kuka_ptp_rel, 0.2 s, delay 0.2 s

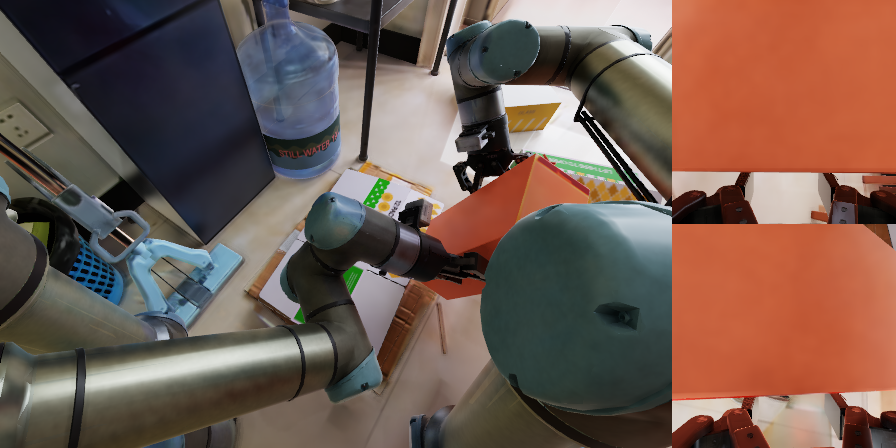R joints 87 -73 83 -64 -111 37, 442 -292 253, -57 -32 -76, 35 74 -58, 57. L joints 23 -85 127 -184 -108 120, 281 -216 250, 2 -81 -59, -27 -57 78, 56. Camera 65 -7 761, 53 7 -85, 6 -100 -4

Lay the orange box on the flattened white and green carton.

R: PTP_REL {A1 -1.56, A2 -0.54, A3 0.13, A4 -1.19, A5 3.54, A6 -0.38}
R: GRIP(56.1)
L: PTP_REL {A1 1.91, A2 -0.87, A3 -1.65, A4 6.51, A5 -1.35, A6 6.25}
L: GRIP(56.1)
